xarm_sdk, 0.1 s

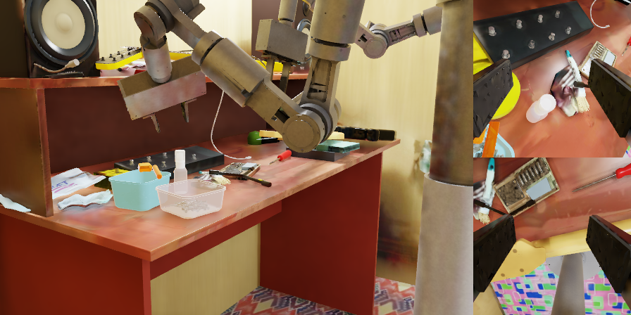R 521 -44 233, 5 20 -98, -12 -97 -20, 56. L 547 334 171, 51 -61 -60, -55 -77 32, 60. Camera -222 1051 285, 62 -77 -19, -78 -63 0
right.set_servo_cartesian([520.7, -44.2, 232.7, -168.4, -1.2, -7.2])
right.set_gripper_position(511)
left.set_servo_cartesian([546.7, 333.6, 171.5, 152.1, -47.3, -14.3])
left.set_gripper_position(547)

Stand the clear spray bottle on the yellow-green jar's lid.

right.set_servo_cartesian([519.3, -44.5, 229.7, -168.5, -1.1, -7.3])
right.set_gripper_position(508)
left.set_servo_cartesian([551.7, 312.5, 178.0, 150.6, -41.3, -12.2])
left.set_gripper_position(537)
